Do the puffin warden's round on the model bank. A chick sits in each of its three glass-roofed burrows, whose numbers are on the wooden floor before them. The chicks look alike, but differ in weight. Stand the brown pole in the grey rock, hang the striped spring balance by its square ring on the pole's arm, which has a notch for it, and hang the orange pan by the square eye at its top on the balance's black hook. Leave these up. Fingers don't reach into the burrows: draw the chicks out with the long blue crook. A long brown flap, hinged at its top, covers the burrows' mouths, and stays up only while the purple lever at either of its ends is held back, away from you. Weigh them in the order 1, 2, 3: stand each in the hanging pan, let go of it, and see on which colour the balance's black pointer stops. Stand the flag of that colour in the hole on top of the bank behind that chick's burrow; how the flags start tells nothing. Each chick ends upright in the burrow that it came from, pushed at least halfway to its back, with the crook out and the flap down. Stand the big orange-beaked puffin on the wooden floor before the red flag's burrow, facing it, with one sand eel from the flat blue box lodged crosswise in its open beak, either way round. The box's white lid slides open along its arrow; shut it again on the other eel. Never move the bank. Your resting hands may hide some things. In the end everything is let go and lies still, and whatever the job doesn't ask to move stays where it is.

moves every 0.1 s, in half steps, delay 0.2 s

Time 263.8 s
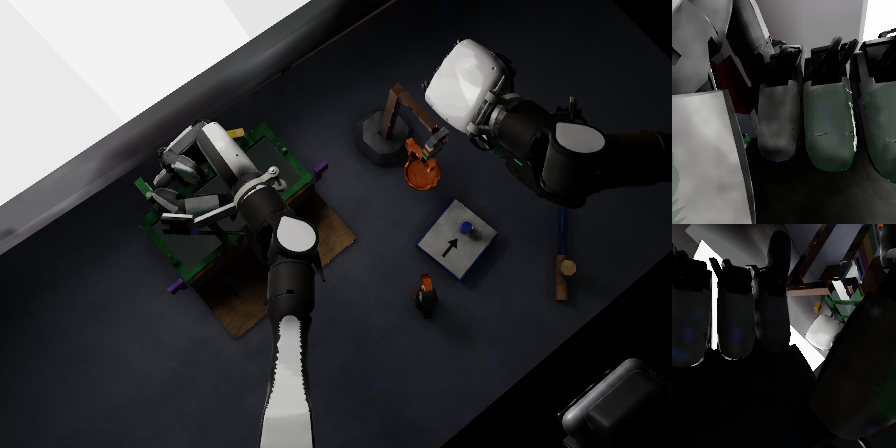C577 R549748342499600500565500424063 L441774323434575492483495598000

R498504500516472512484 L492448498
R500502498517468514494 L491466496
R502500498517468514500 L491484494
R507496497518468512500 L495496495
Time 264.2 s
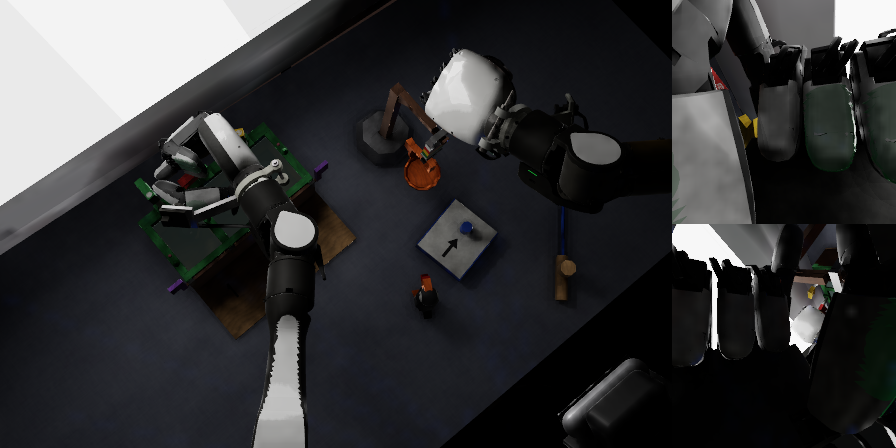C577 R547748342490599509577513438030 L442766324434575494484494599000

R507494495518466510500 L495498495
R508492492517464508500 L495498495
R509490490515462506500 L495498495
R509486488513462505500 L497498497
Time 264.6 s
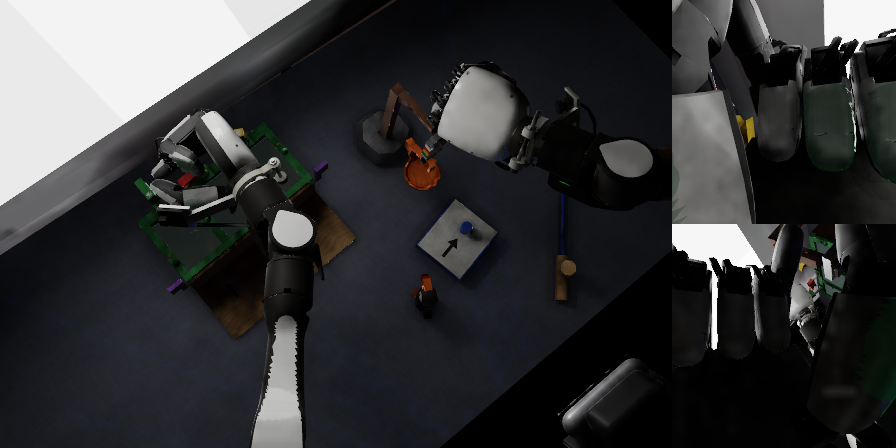C577 R546747340478596516588526460030 L442766324434575494484494599000

R509482486514462503500
R510482482512462501500
R507482479510462502500
R502490474509462498500
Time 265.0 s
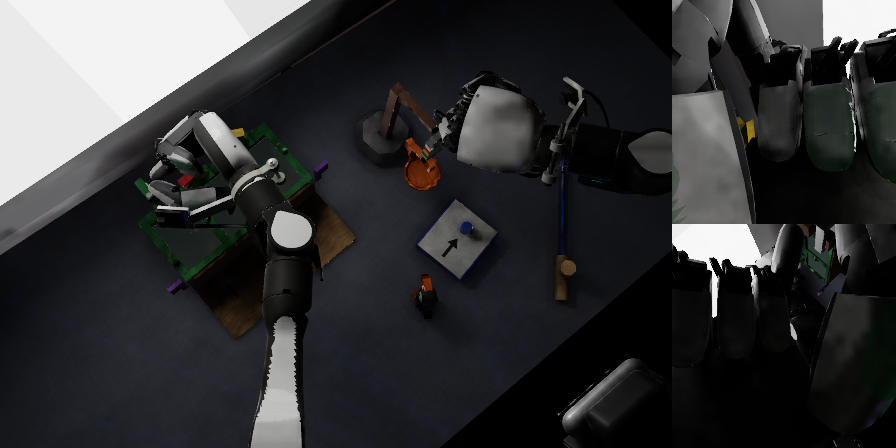C577 R546744336471594517594531488030 L442766323434575493483494598000

R500498473510464494500
R485514466513462489500
R472526461513462487500
R469546456510462484500
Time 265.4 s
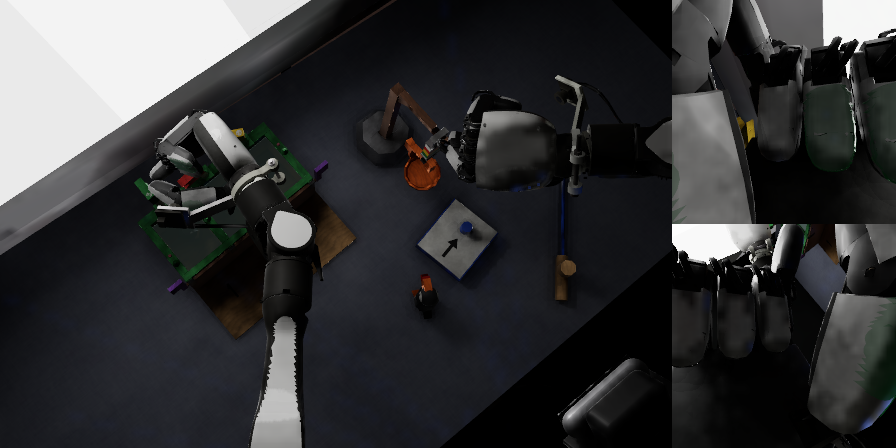C577 R546743330470594515595528514030 L442766323434575493483494598000

R471562456508462483500
R484548472505476489500
R497552477503478488500
R504562481505474487500
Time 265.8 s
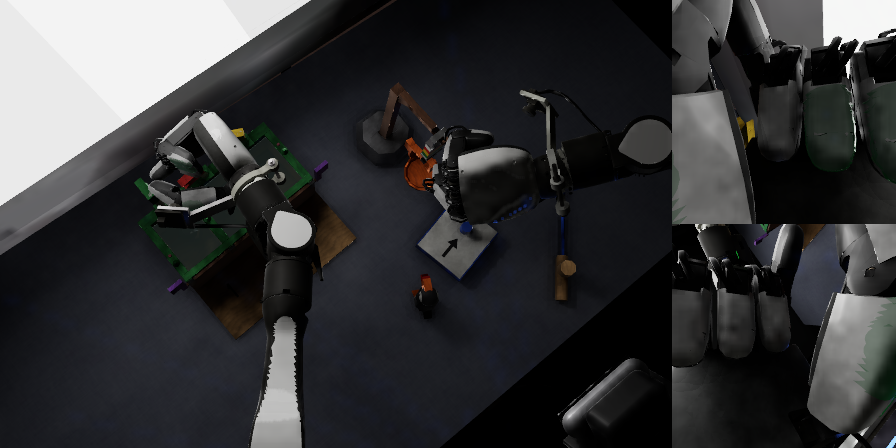C577 R541752323476596516591517537030 L442766323434575493483494598000

R507558487503480488500
R511558486502478490500
R516566485504474491500
R520566486502478490500
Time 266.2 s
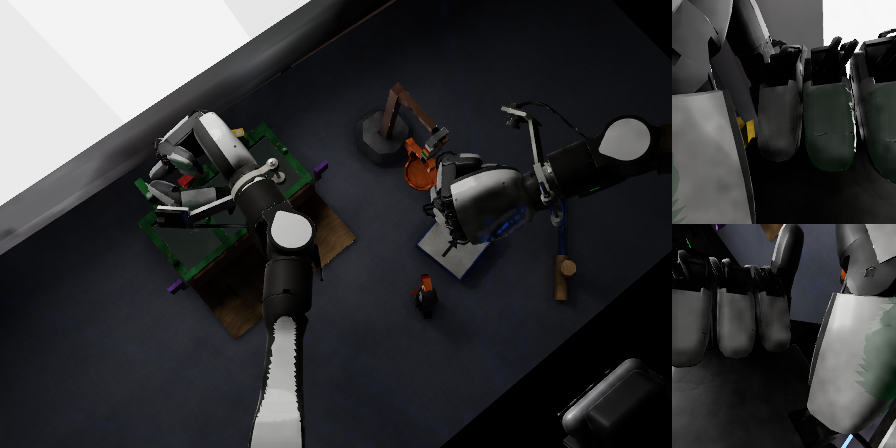C577 R542762321478596518585510552030 L442766323434575493483494598000

R520566484500478492500
R520566482501476494500
R522564485500480492500
R515540489497490493500
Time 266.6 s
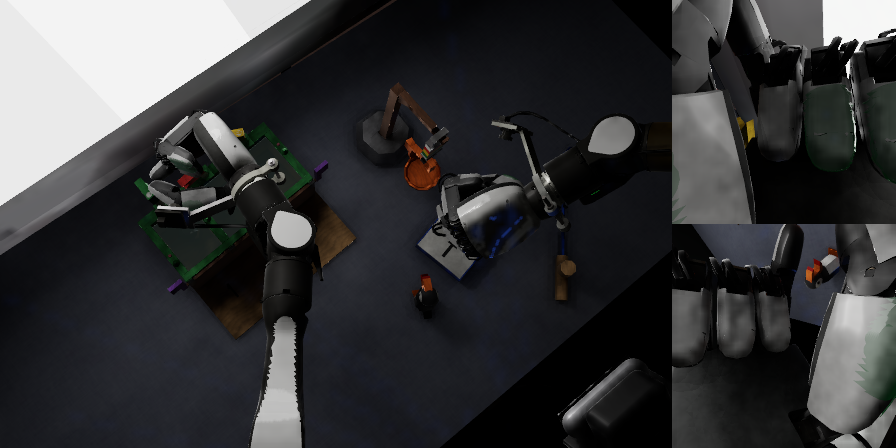C577 R546774318479596518575504566030 L442766323434575493483494598000

R510530490500490498500
R510528492502490498500
R514534491499490496500
R508524494498494498500
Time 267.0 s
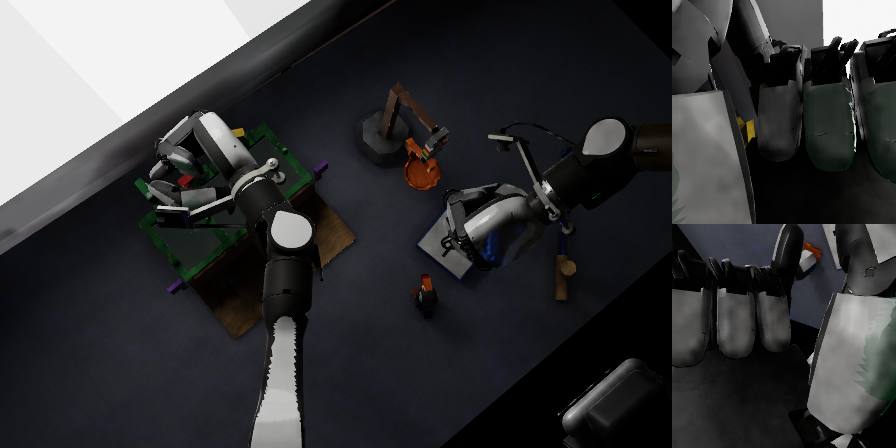C577 R549780316480597517570502571030 L442766323434575493483494598000

R507518495500494498500
R505516497
R507516497500494500500
R507516497
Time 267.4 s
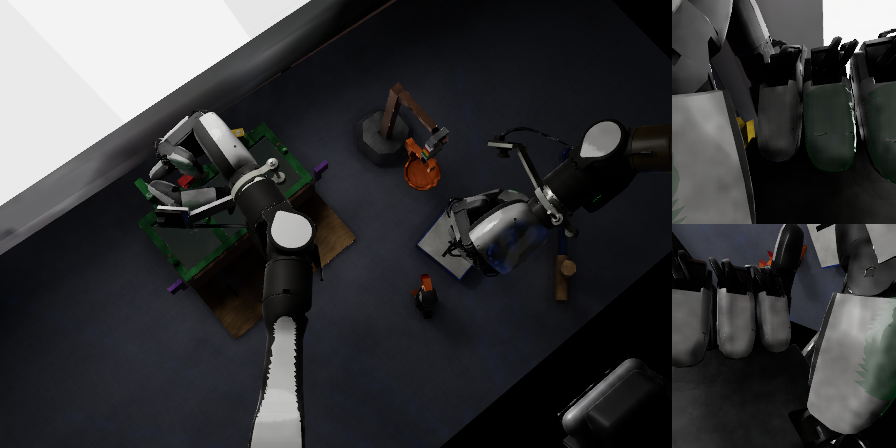C577 R550784316480597517567501575030 L442766323434575493483494598000

R507516497500496500500
R507516497500496498500
R505512497
R500506498
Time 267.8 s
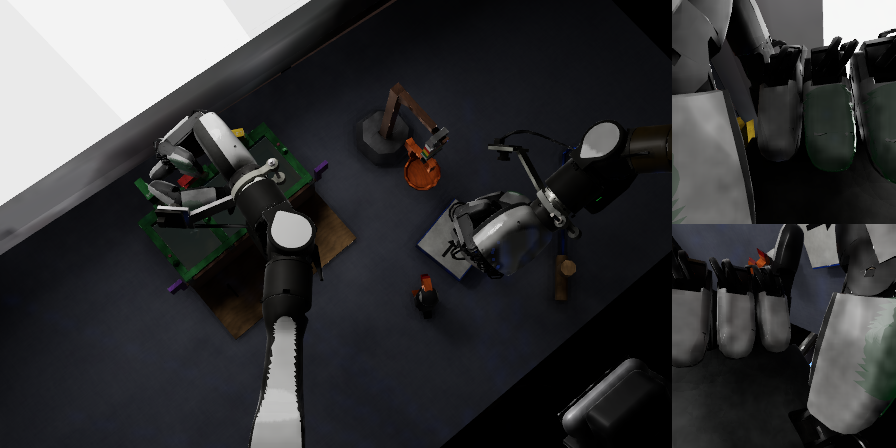C577 R551787315480597516564500577030 L442766323434575493483494598000

hold
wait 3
R502516500
R502532500
R503542497
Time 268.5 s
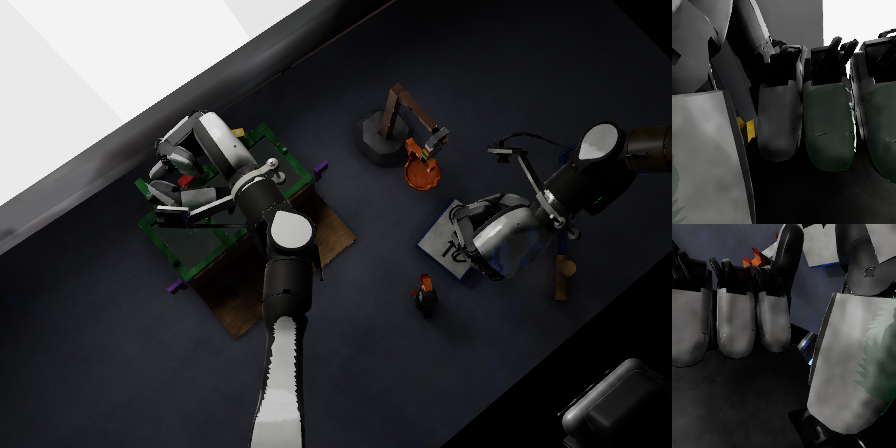C577 R551788315480596517563500577030 L442766323434575493483494598000

R501542496
R507526506
R513510515
R520500527
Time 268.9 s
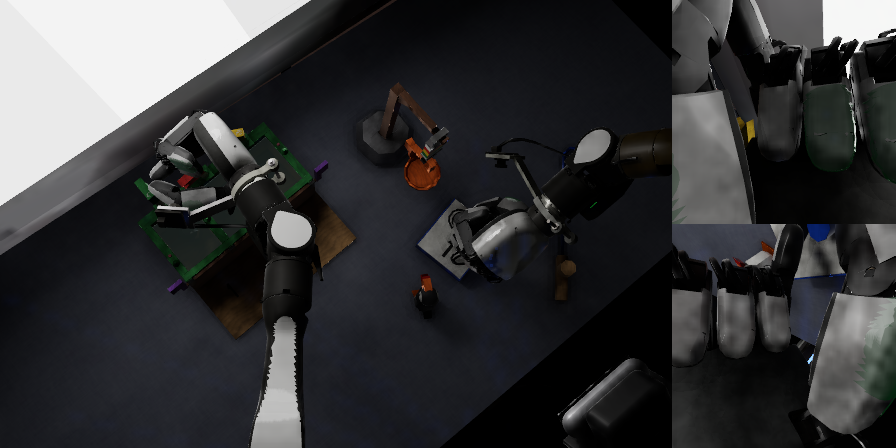C577 R552795315480597516563500577030 L442766323434575493483494598000

R526500537
R534500547
R541500553
R544500557
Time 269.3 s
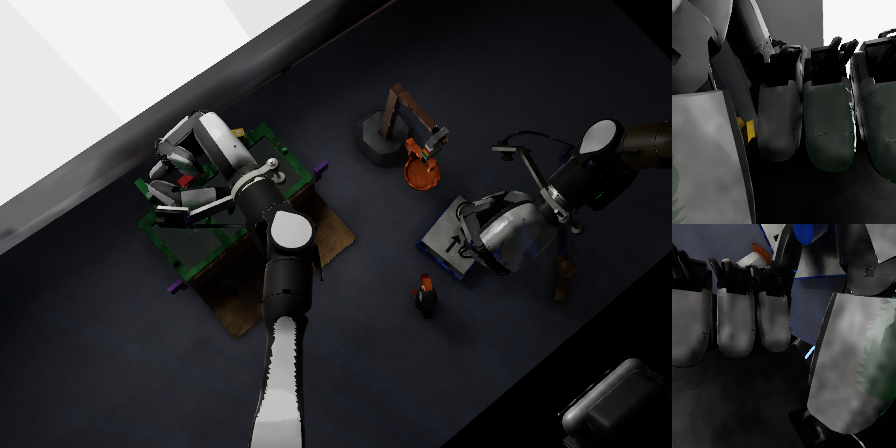C577 R556795319479597514563502578030 L442766323434575493483494598000

R544500557
R539500552
R535500545
R527500535
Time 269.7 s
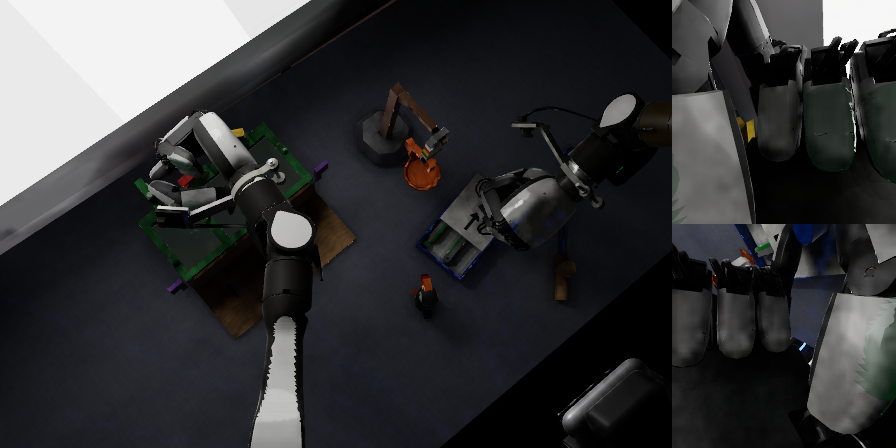C577 R564795328479597514563502578030 L442766323434575493483494598000

R520500527
R511500517
R505500507
R498492502
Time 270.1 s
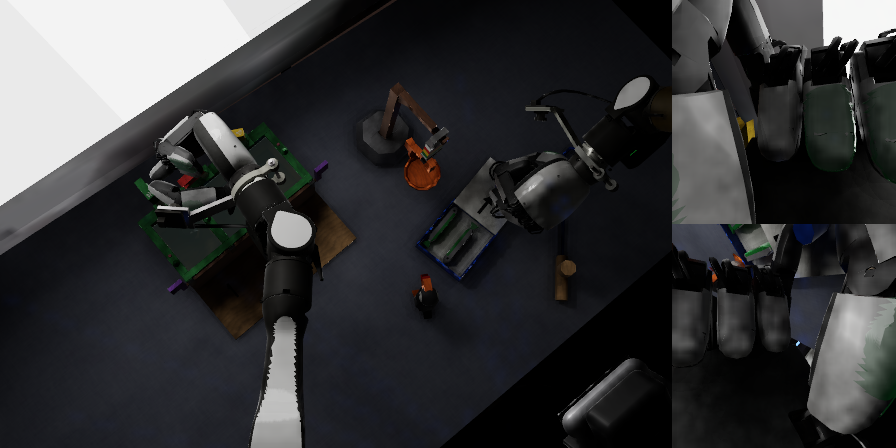C577 R567795333480597515563501578030 L442766323434575493483494598000

R494486499
R496474501
R498466500
R500466500
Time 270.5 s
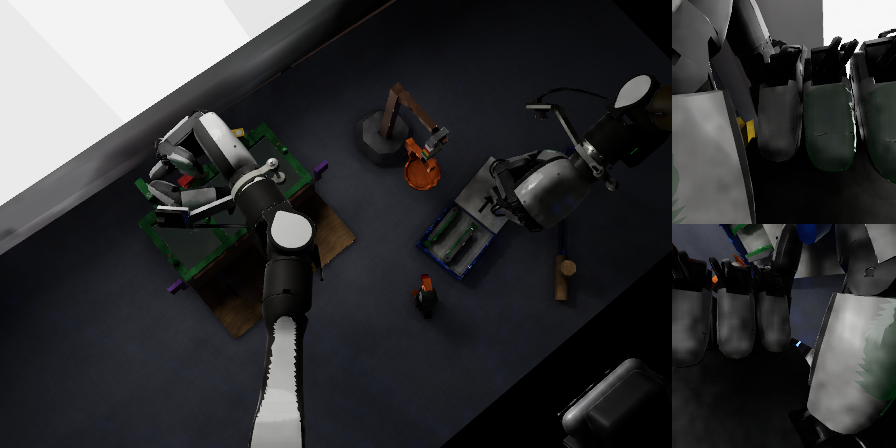C577 R567794333481597515564501577030 L442766323434575493483494598000

R500466502
R498478502
R498488502
hold
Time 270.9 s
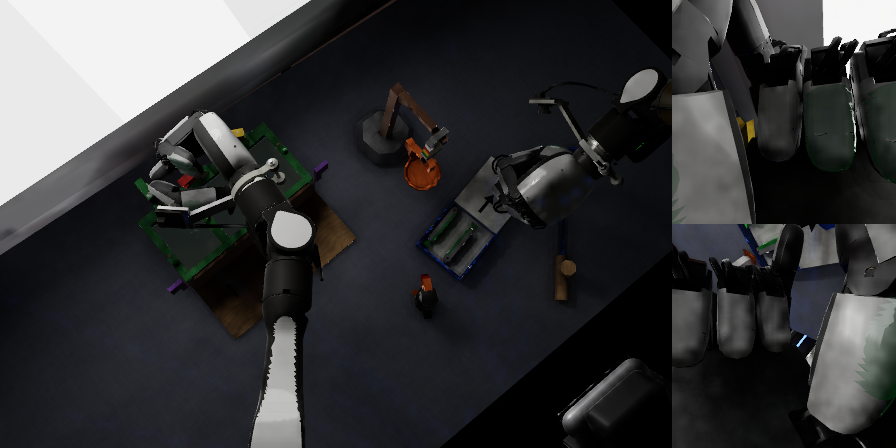C577 R567788333480597516564501577030 L442766323434575493483494598000

hold
hold
hold
hold
hold
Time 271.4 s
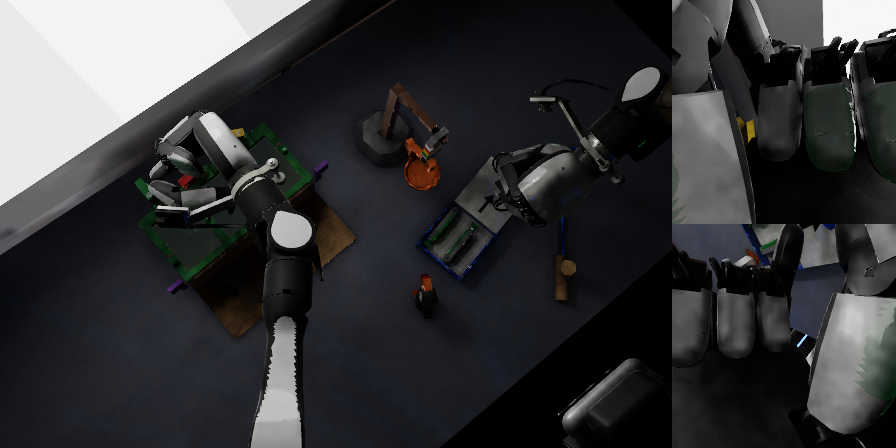C577 R567788333480597516564501577030 L442766323434575493483494598000

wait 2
R494496499500506498491
R489492495499512496491
R479490493497522493494
R474490490496528491500
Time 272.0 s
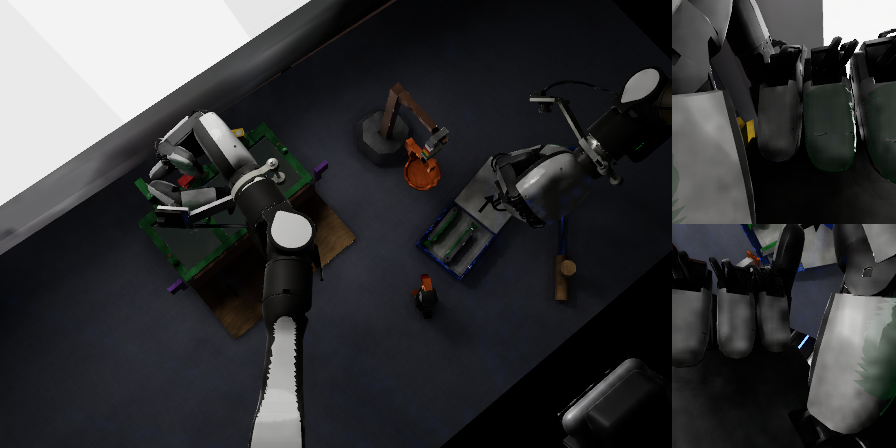C577 R566788333483597516567500574024 L442766323434575493483494598000

R468490487494532490500
R465490484494534490500
R465492482496536491500
R464492479495536493500
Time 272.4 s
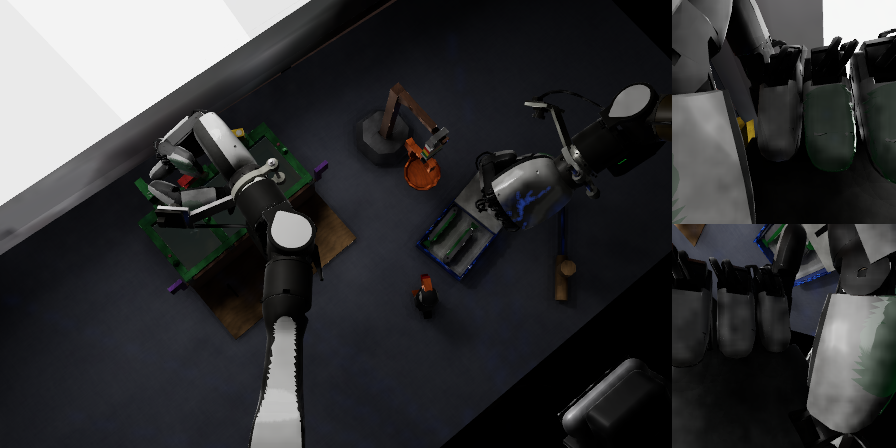C577 R561787331495599513582497557023 L442766323434575493483494598000

R468492476495536493500
R471490473497534493500
R474492471497534493500
R473492467497536495500
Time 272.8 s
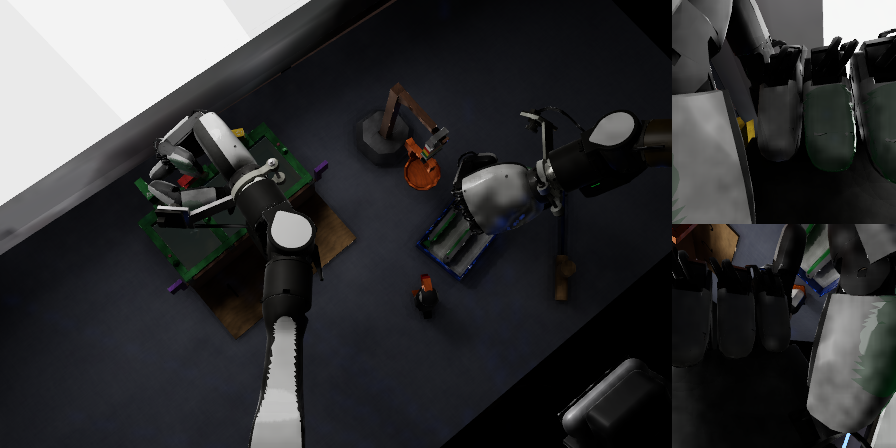C577 R556785327505599510594492534023 L442766323434575493483494598000

R474494469497536497500
R476496470496536499500
R478502470496536501500
R478504470498536502500
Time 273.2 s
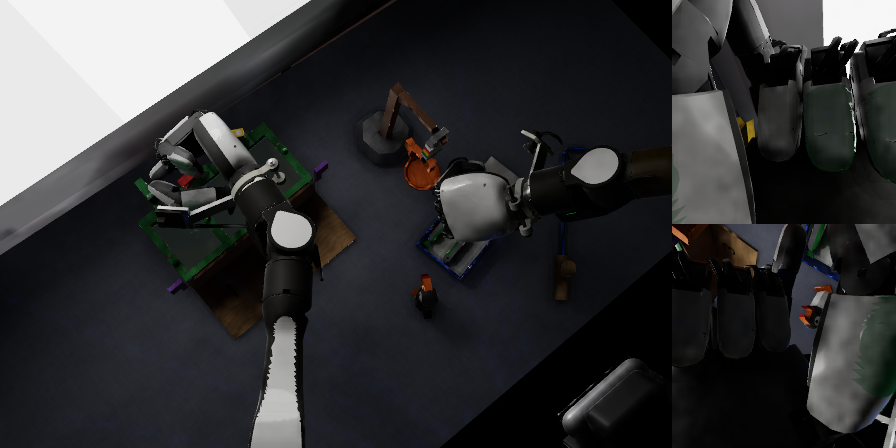C577 R552784322510599505599490508023 L442766323434575493483494598000

R479506477503532505500
R482510469497536505500
R488514471501534506500
R491518467498536508500
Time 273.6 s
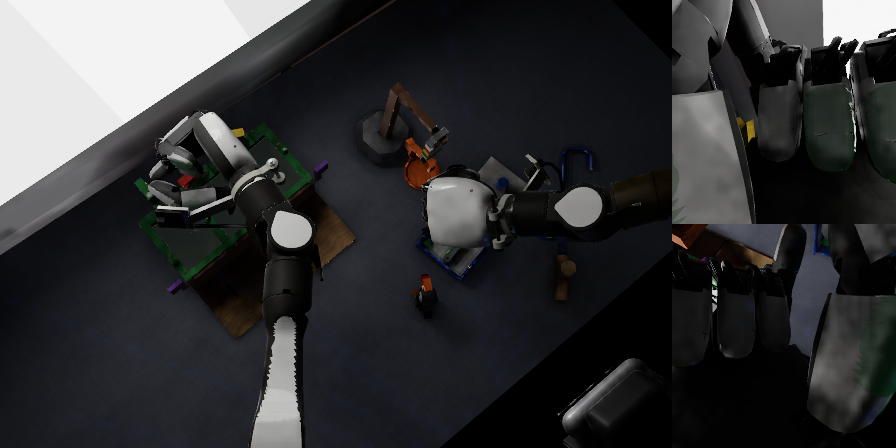C577 R549785318507600499598493481023 L442766323434575493483494598000

R493520466498534508500
R495518466498532508500
R498514475499518504500
R499512477499514504500
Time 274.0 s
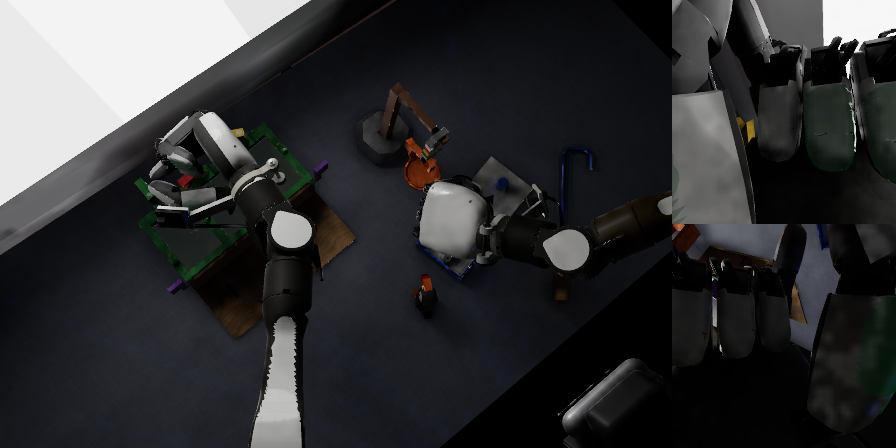C577 R548787313500600497590498456023 L442766323434575493483494598000

R501512480499518506500
R502512484501518506500
R502514480499514506500
R502512482499514504500
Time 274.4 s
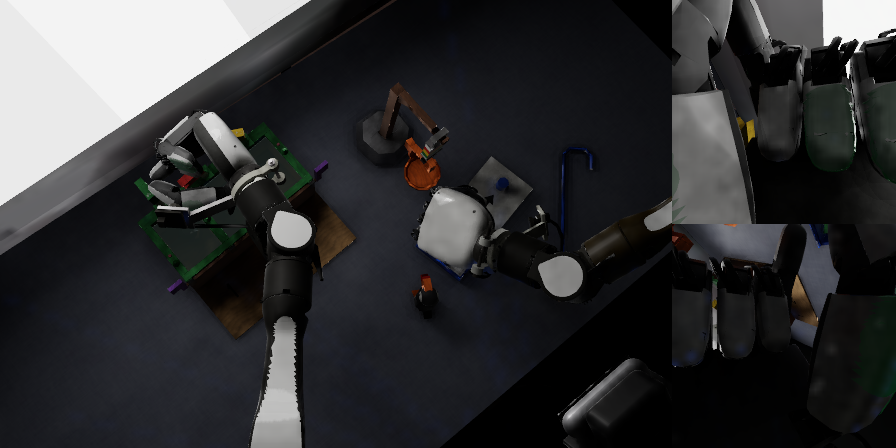C577 R548789311496600497584502445023 L442766323434575493483494598000

R504510484500512502500
R501508486499510504500
R501508488498506502500
R502508492500504502500
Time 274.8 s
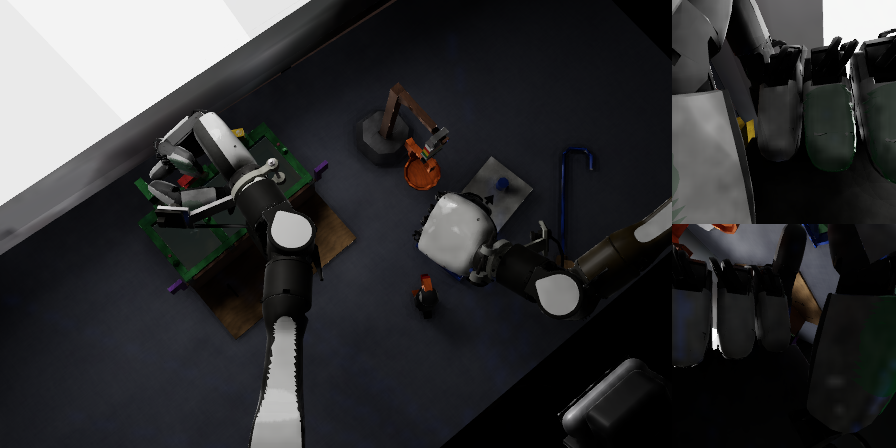C577 R548790308492600497578504438023 L442766323434575493483494598000

R501506494
R503504497
hold
hold
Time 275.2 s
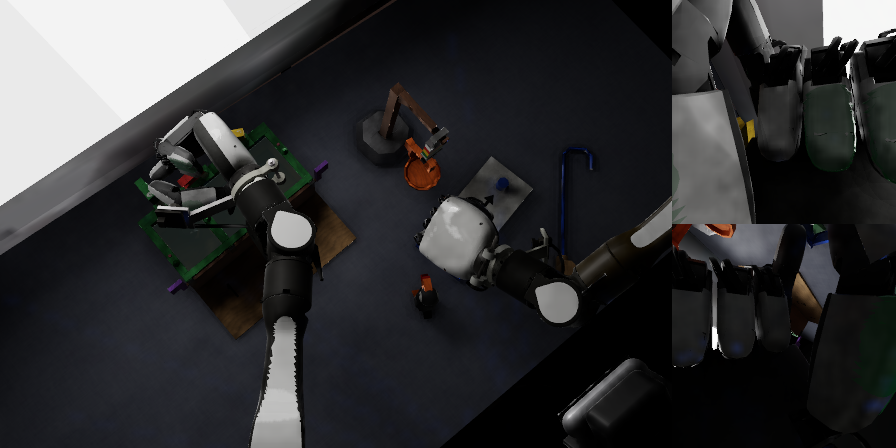C577 R548791308491600497577505436023 L442766323434575493483494598000

hold
R495514495
R491524494
R491526494
R493520496
R495516497
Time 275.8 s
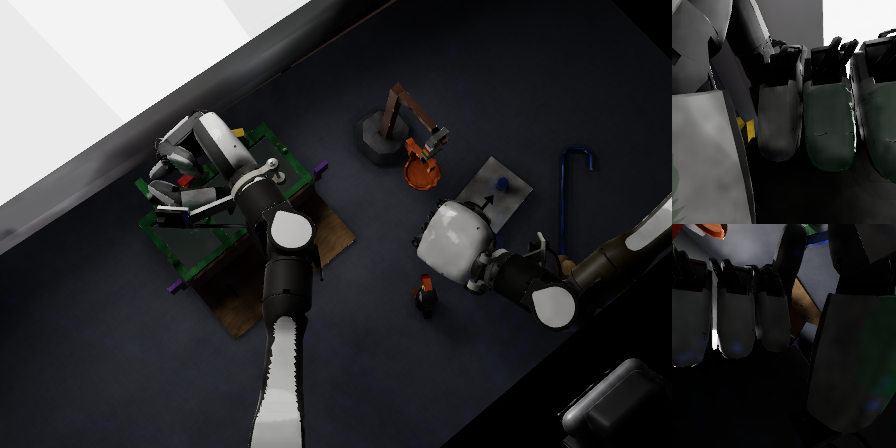C577 R547794306491600496577505437023 L442766323434575493483494598000

R494514499
R494516499
R494516499
R494516499
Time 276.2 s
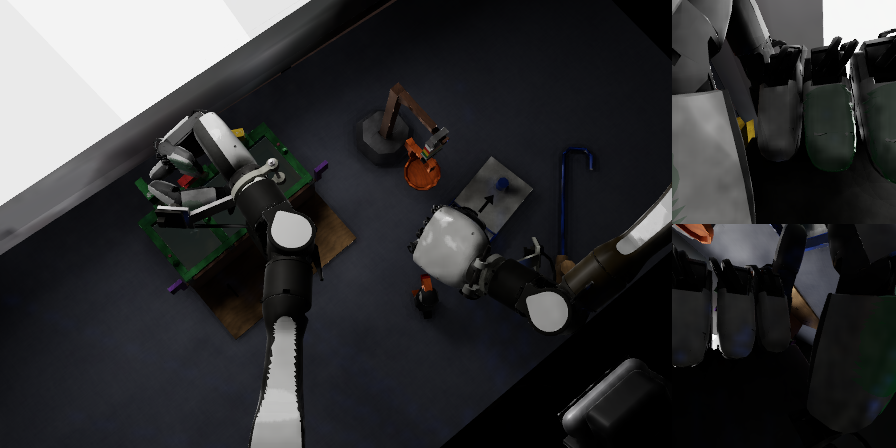C577 R546797305491600496578505437023 L442766323434575493483494598000

R496510499
R498506500
R500504500
hold
